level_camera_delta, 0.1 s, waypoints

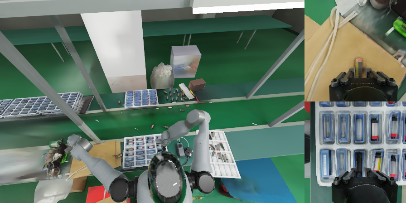R 70 1253 406, -10 100 0, -9 -1 100, 21. L -758 1278 337, -19 96 -23, -78 0 62, 26. Camera 1298, -2 77 64, 100 3 0

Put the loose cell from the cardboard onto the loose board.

R500501500500501500499 L501500500500499500485
